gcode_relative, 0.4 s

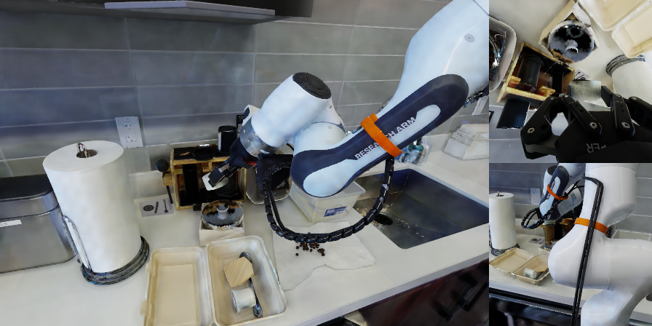R 717 228 222, 61 19 -77, -31 95 -1, 59. Camera 246 501 550, 71 -53 -46, -58 -81 3

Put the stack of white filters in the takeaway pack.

G91 G1 X-49.1 Y7.3 Z-31.1 A-0.8 B2.1 C0.8 S18.8
